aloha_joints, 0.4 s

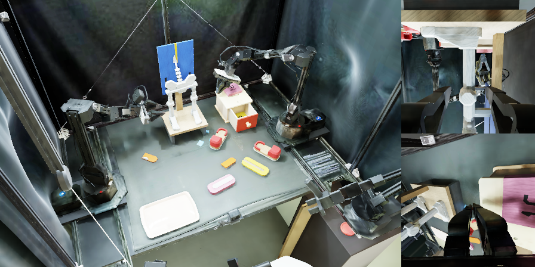R joints -63 0 25 32 53 18, 295 -208 139, 2 49 -87, -13 -86 -49, 0. L joints 60 4 43 -104 61 138, 240 113 172, -3 -98 -21, 100 -3 0, 44. Camera -826 349 1153, 63 -26 -73, -38 -92 0
[1.041, 0.073, 0.746, -1.812, 1.062, 2.401, 0.71, -1.102, -0.006, 0.438, 0.566, 0.933, 0.317, 0.00]

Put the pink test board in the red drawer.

[1.041, 0.073, 0.746, -1.812, 1.062, 2.401, 0.71, -1.122, 0.000, 0.362, 0.452, 1.041, 0.309, 0.00]
